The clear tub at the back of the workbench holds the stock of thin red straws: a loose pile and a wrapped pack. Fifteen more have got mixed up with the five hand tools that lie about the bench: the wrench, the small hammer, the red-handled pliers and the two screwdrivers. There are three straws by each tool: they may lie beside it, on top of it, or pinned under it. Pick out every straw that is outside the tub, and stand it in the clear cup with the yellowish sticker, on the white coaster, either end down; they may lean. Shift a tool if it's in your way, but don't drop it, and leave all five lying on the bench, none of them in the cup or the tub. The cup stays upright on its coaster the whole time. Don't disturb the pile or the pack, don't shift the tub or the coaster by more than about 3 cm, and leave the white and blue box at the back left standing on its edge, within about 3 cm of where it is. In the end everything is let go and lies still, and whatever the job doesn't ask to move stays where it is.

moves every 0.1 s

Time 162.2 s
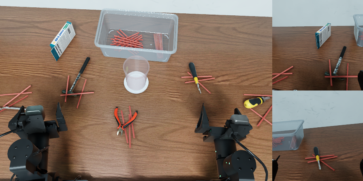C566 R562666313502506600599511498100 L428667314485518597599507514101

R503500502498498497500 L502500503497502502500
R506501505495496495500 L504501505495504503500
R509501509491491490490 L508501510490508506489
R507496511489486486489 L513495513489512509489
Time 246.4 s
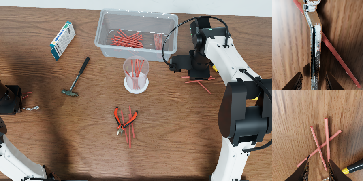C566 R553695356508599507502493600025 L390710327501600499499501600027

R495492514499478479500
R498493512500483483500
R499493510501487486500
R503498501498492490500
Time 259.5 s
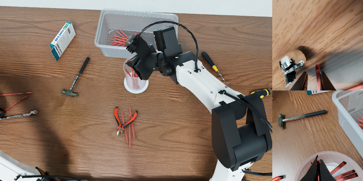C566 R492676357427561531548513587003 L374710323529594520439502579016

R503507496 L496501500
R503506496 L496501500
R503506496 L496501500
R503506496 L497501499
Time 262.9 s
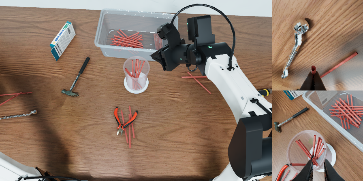C566 R514666358434565537568533565015 L374694324525595520440499580002

R527524501478522500500 L540430529508520522498
R528521503478524500500 L554441528506523522498
R528519505479525500500 L560453523504523521498
R530518507479527500500 L560462520503522520498
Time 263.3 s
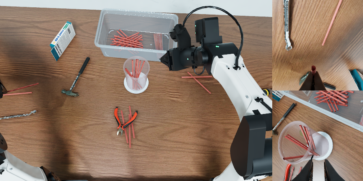C566 R522670357440571537579546540015 L393679332511598519464486592002

R531518509478529500500 L559464520503522521498
R533518510477530500505 L557462522504521523498
R533517513477530500505 L556459524506521524498
R533518515477530500500 L555458525507521524498
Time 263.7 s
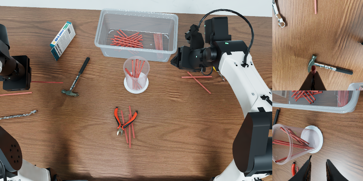C566 R532674357448578534584554505019 L414672338496598519495481598002

R532520515477530500500 L554457526508520524498
R532521514478530499500 L554454529510520524498
R532521514478530499500 L554452530511520524498
R533522513478530499500 L554455530510520523498
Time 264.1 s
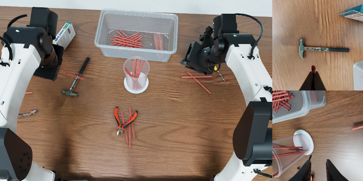C566 R542678358455585529579552469019 L435663346480594528526478594002

R533523513478530499500 L554461531509520523498
R533523512477530499500 L556463532509520523498
R532524512477530499500 L558460534510521522498
R532521515479530499500 L559457534512522522498
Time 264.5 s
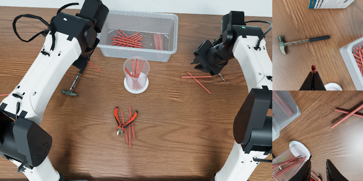C566 R551682359460589520564543436019 L456656355468586540552481583002

R532519517480530499500 L560457534512523522498
R533518518481530499500 L557462529510522521498
R533519518481530499500 L554466527509521520498
R533522515480529499500 L547473522507519519498
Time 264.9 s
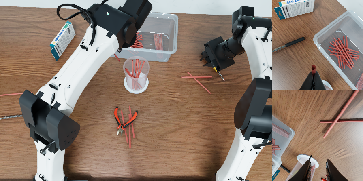C566 R560684363462591514540530413019 L476649365463575555572486568002

R532525513479529499500 L543476519506517517498
R528528510480526499500 L533479514505514514498
R525529507481524498500 L527481511505512511498
R520526505485519498500 L516482505504509508498
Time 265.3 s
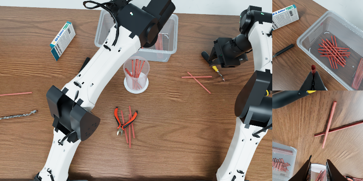C566 R568688364461592506516513402019 L487648370461569561582495558002

R516523504487515498500 L509483501504506505498
R510525497488509498500 L505491497501504504498
R505529491488505498500 L503500495498503505498
R504526491490502498500 L504500495498503504498
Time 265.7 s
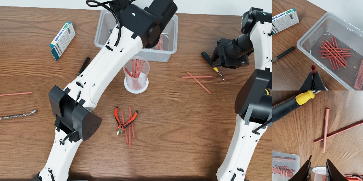C566 R570691364461592503506506400019 L487648370459567562583498556002

R504525492491501498500 L505500496499503503498
R504523493492501497500 L506498497500504502498
R504523494492501497500 L506495497500504502498
R504523494492501497500 L506491496501503501498
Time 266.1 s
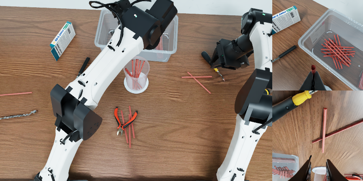C566 R570692364461592502506504400019 L487651370458568560583502556002

R504522494493500497500 L506488496502503500498
R503518495495500498500 L505488497502503500498
R502509497497500498500 L503488498502502499498
R501504499 L501489499
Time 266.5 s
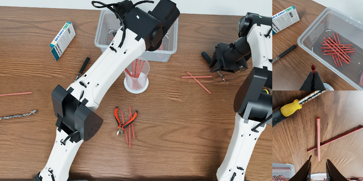C566 R571696362462593497505499400019 L488650369459568561584503554002

R500502500 L500489500503500499498
L499491499
L500493499
L500494499
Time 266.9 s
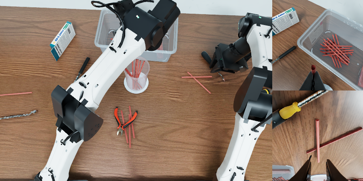C566 R571697362463593497505498400019 L488649369459567562584502554002

L500494499
L499495499
L499496499
hold
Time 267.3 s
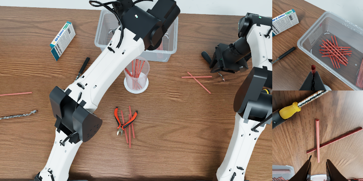C566 R571697362463593497505498400019 L488647369460567563584501554002

hold
L500503500
L500503500
L500503500
L500503500
L500503500
L500502500
L500502500
R503508502500500500505 L501507496501500499498
R505517504500500500505 L503511492502500498498
R504526503 L506527486
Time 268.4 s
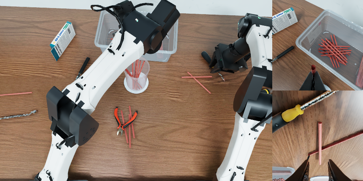C566 R571699363463593497505499400024 L489650368461566564585499553002

R503532501 L508538483
R502528497 L509550482
R502522495 L509554482
R502517494 L507547484
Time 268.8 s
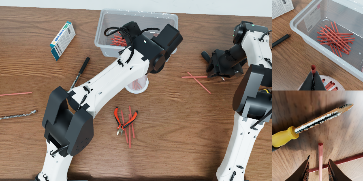C566 R571708363463593496505498400024 L493666362461566564585499552002

R502515495 L505537486
R502508496 L503530490500498500498
R502502498 L502530493499498501498
R502500499 L500521496
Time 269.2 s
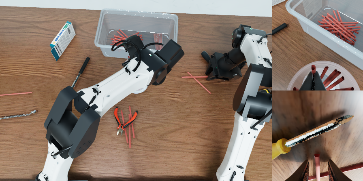C566 R571711362462593496505498400024 L494675359461566564585499553002

R502500499 L499516498
R502500499 L498513499
R502500499 L498513499
R502500499 L499513499
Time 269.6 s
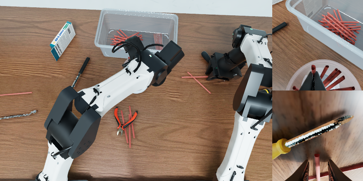C566 R571711362462592496505498400024 L494676359461566564585499553002

R502500499 L499513499
R502500499 L499511499
R502500499 L499511499
R502500499 L500510499
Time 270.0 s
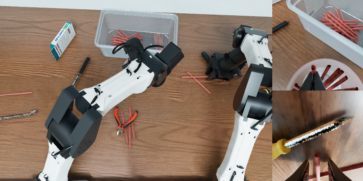C566 R571711362462592496505498400024 L494678358460566563584500554002

R502500499 L500507500
R502500499 L500503500
R502500499
R502500499
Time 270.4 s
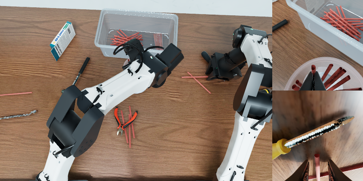C566 R571711362462592496505498400024 L494679358460567563584501554002

R502500499
R502501499500500499475 L500499500500500500516
R502502499500500499475 L500499500500500500516
R502502498499500499493 L500485500501500499511
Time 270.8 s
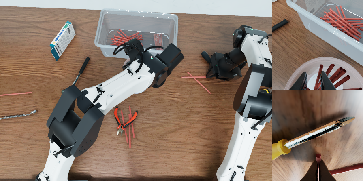C566 R571711362461592497505499400003 L494679358460567563584501554016

R502502498 L500470500502500498500
R502502499 L490461499502501498500
R502502499 L483454500503502496500
R503481507503500498498 L467456496501505497500
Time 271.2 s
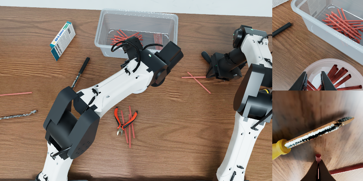C566 R571711362461592497505498400003 L491674357460567563585502553017

R505459515507500497498 L452463493497508499500
R505446516508500497498 L442479491490514503500
R503439517510500497498 L441492489485521506500
R496435511512496494498 L447500488480527508500
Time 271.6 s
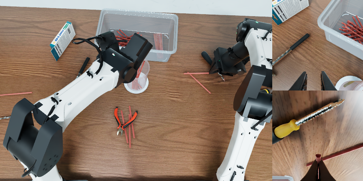C566 R572703362463593496505498400003 L472669356463570561589508545017

R490428511516492489498 L453503488477531509500
R480424510519487484498 L461505490477534509500
R468425508520482480498 L465506490477535508500
R461433505519480478498 L467505490478536507500
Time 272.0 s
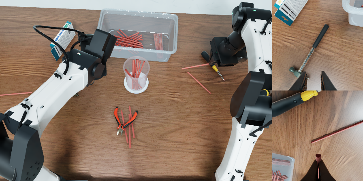C566 R566686364478597504519509402003 L455673353469580551595526517017

R461443502518481477498 L467503491479535505500
R462451499516482477498 L466502490480535505505
R462456499515482476498 L467503489481536505505
R461454501516482476498 L468503489481536504500
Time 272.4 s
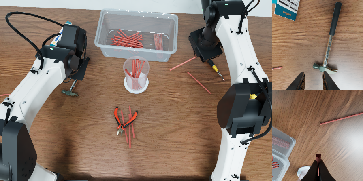C566 R551675364499599513543513410002 L440677350475589539593533484021

R460449504519482476498 L468503489481536504500
R460443507522482477498 L468503492482536504500
R461438508524483478498 L468504497483536504500
R463436510524484481498 L468506500483535504500
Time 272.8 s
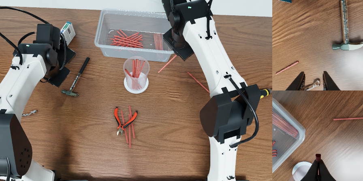C566 R535667365517594528564511424002 L426681345477594524581532451021

R465437511524486483498 L467506500483535503500
R468442510522487485498 L465503503485534504500
R468451507520488485498 L463500506487534504500
R467460506518488484498 L462499508487534505500
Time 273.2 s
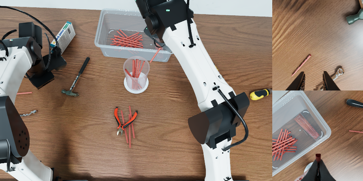C566 R523652368525583550577515438002 L413685344476596511561524424021

R464467506516488484498 L461500508486533506500
R463475507515488483498 L461504507486533507500
R464479507514489483498 L459507504485532508500
R471483505512491486498 L462508501485529507500
